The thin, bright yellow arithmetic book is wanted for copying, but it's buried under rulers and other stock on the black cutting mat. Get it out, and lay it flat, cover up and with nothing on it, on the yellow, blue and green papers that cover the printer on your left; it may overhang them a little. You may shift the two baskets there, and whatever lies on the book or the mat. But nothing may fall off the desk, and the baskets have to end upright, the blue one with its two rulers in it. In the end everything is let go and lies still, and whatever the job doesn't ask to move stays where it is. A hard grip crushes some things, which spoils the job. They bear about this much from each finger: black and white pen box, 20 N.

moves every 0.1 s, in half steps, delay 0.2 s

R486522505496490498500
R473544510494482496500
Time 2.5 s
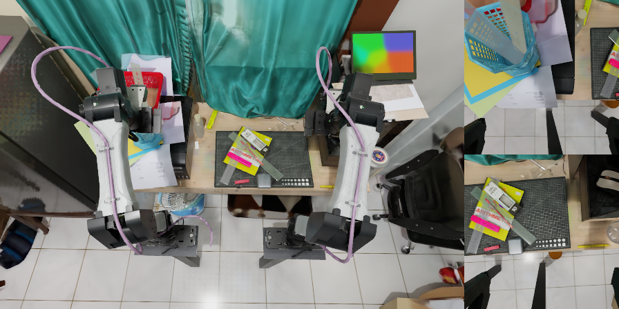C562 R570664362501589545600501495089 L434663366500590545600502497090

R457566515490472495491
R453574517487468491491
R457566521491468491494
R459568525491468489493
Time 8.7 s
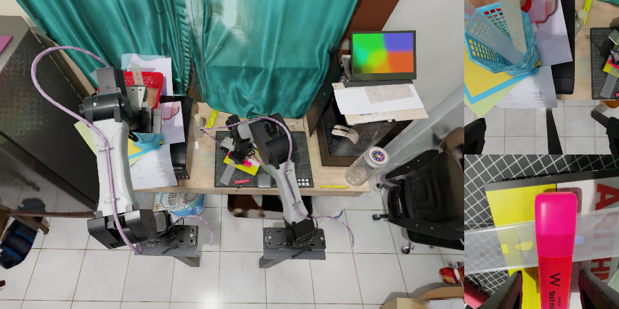C562 R513762383498600500550501586041 L434663366500590545600502497090

R504506498
R502502502502500500495
R502500502502500500495
R502500500500500500490
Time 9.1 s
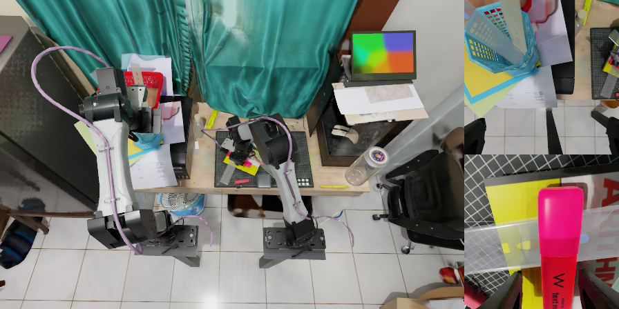C562 R513763383498600500550501586039 L434663366500590545600502497090

R502500500500500500490
R500498502500500500490
R500498500500500500490
R498498500500500500490
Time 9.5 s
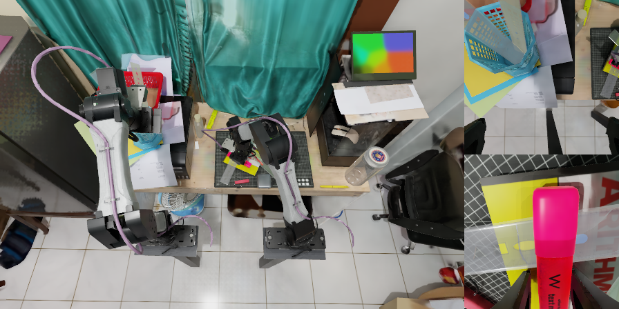C562 R513763383498600501550501586025 L434663366500590545600502497090

R498498500500500500490
R498498500500500500495
R498498500500500500495
R498488504500500500495
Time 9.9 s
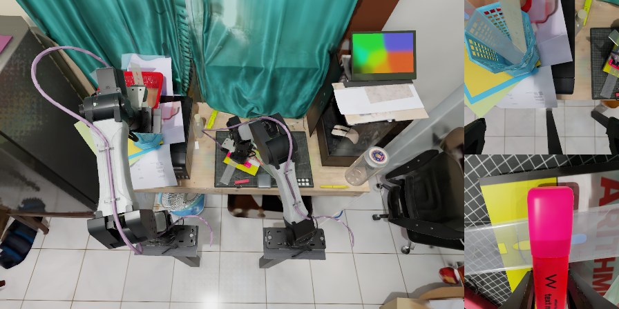C562 R513763383498600501550501586022 L434663366500590545600502497090

R499478508500500500505
R499452508
R499428508
R497430512
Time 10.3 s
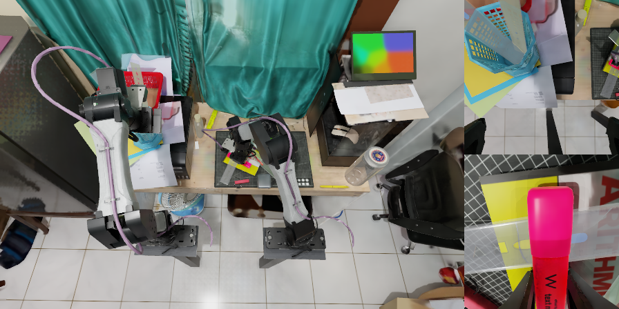C562 R514763382498600499550501586022 L434663366500590545600502497090

R495438516506500504500
R493454518506500504500
R497466514
R497470512
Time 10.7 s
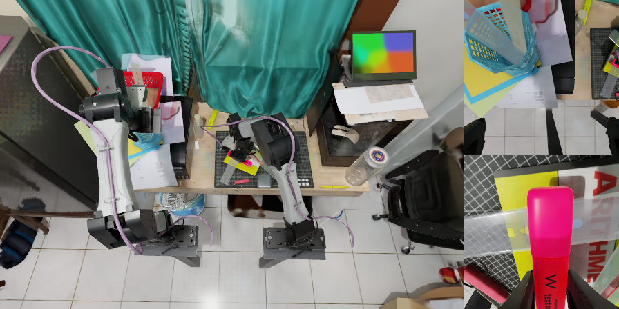C562 R514758382499600499550502586022 L434663366500590545600502497090

R495470514506500504500
R495472516506500504500
R495476514506500502500
R497488508
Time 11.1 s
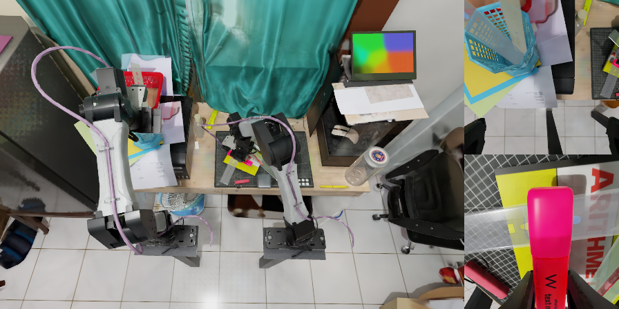C562 R514756382499600499550501586022 L434663366500590545600502497090

hold
R500504496
R500504496
R500504496
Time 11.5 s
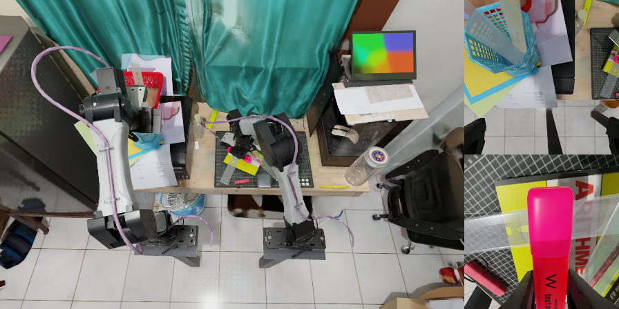C562 R513754384498600501550500586022 L434663366500590545600502497090

R500504498
R502504498
R502504498
R502504498
R500504498
R500504498
R494504502498510500500
R487506509498520500500
R477506517498534500500
R469512524498546500500
R465522518494552498500
R465530510490556497500
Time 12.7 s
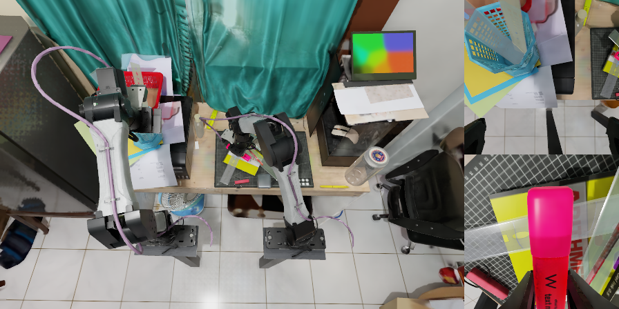C562 R511751388497600504561499579022 L434663366500590545600502497090

R466530508490558497500
R469528510490560497500
R471526510490560497500
R471528512490560495500
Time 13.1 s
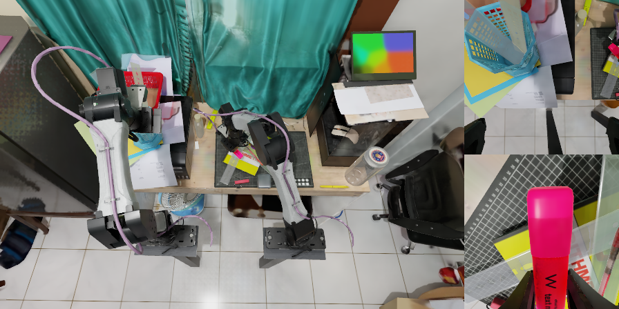C562 R504753392497600503579501561022 L434663366500590545600502497090

R471530510490560495500
R470530508490560495500
R474532506490560495500
R476534506490560495500
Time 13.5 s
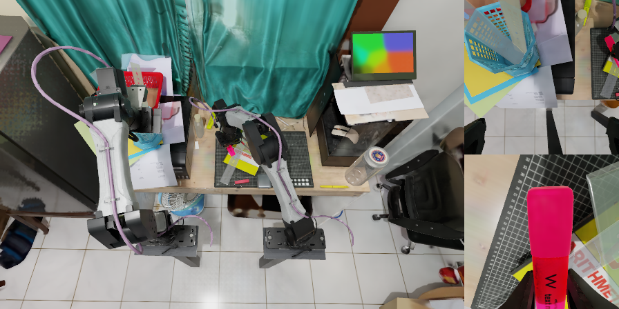C562 R498753397497600503593502537022 L434663366500590545600502497090

R480536503490560495500
R482540501490558495500
R484544497490552493500
R484546497492546495500
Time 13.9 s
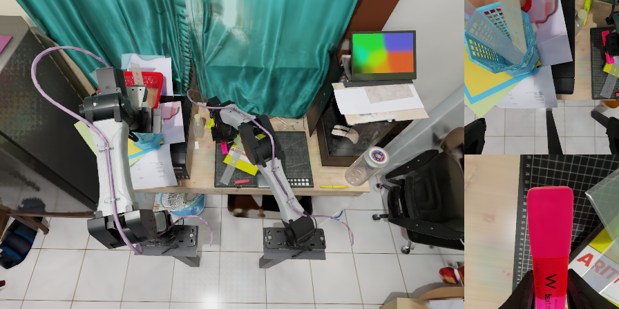C562 R493754400497600502599503513022 L434663366500590545600502497090

R490552493492532495500
R495554490492520495500
R499554490494510494500
R499550490494506494500
